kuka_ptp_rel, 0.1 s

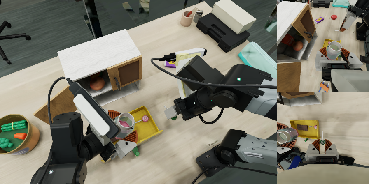R joints 21 59 46 -59 -10 26, 186 -142 109, 21 27 -94, -2 -96 -28, 25. L joints -24 64 34 -19 37 40, 223 27 127, 24 -76 -61, -97 -25 -8, 63. Camera 66 58 659, 41 -21 -89, -46 -89 0

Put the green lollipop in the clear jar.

R: PTP_REL {A1 -1.35, A2 4.37, A3 5.98, A4 -4.35, A5 -6.38, A6 7.19}
R: GRIP(11.1)
L: GRIP(47.7)
